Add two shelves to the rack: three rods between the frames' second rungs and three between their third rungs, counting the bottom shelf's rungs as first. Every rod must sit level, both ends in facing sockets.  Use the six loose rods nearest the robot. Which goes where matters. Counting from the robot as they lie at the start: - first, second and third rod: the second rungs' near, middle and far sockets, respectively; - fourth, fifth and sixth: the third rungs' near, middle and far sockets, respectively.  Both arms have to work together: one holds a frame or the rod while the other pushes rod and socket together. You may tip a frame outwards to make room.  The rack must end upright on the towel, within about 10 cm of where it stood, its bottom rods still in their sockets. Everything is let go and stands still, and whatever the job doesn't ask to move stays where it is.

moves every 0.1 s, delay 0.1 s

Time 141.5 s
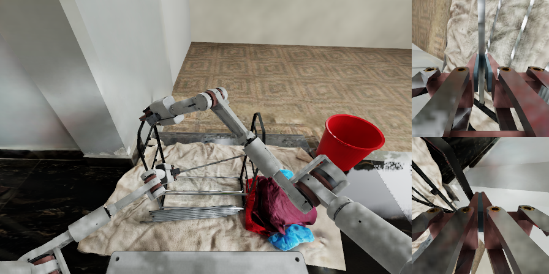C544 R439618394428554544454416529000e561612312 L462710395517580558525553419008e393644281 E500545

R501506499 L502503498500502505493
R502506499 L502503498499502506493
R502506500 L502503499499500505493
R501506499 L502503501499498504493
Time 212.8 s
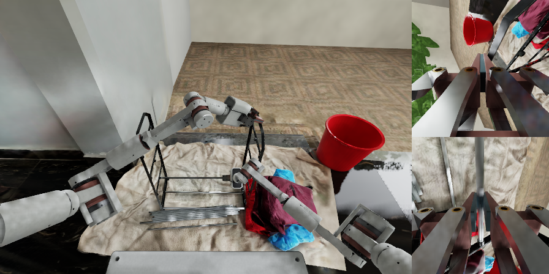C544 R532717393501584555499445584009e595640290 L551618392574555540452584474000e423611319 E500545

L497505499
L498504499
L499505499
L499505500
L499504500
L499505499
L498505499
L499505499
L499505500
L499505499
L499505499
L498505500
L499505499
R502500500 L499504499
R503500500 L499504500
R504500500 L499505499
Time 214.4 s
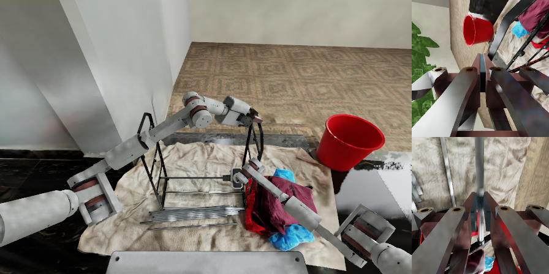C544 R533717393501584555499445584009e596640290 L550618392573555540452584474000e422611319 E500545

R504500500 L498505499
R502500500 L499505499
L499505500
L499505499
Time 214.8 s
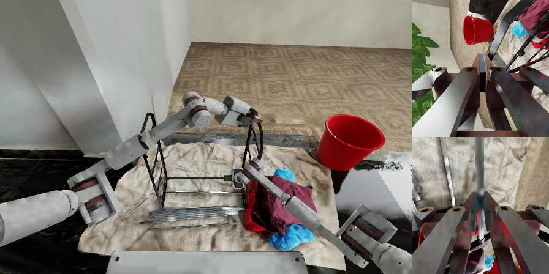C544 R534717394501584555499445584009e597640290 L550618392574555540452584474000e422611319 E500545

L499505499
L498504500
L499504499
L499505499
L499505500
L499505499
L499505499
L498505500
L498505499
L499504499
L499504499
L499505499
R500500500500501500514 L499505500
R500500500500501500514 L499505500
R500500500500500501510 L499505499
L498505499
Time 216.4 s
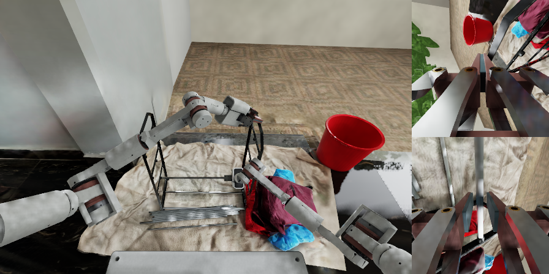C544 R535718393502584555499445584021e597640289 L550618392574555540452584474000e422611319 E500545

L498505499
L499505499
L499504500
R500499499 L499505500
R500497498 L499505499
R500493495 L499504499
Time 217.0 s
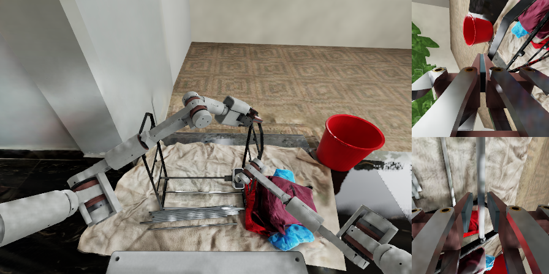C544 R535718393501584555499445584021e597641289 L550618392574555540452584474000e422611319 E500545

R500490493 L499505499
R500488493 L498505500
R500489494 L499505500
R499492491 L499505499
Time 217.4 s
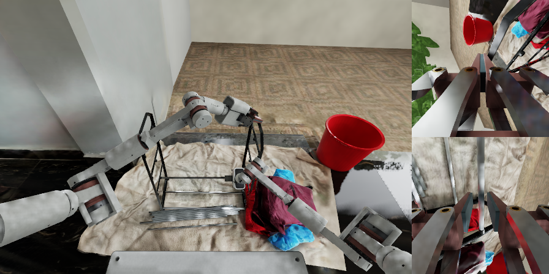C544 R535713390501584555499445584021e599641288 L550618392574555540452584474000e422611319 E500545

R499495488 L498505499
R499495487499500501500 L499504499
R499495487 L499504499
R500496490 L499505499
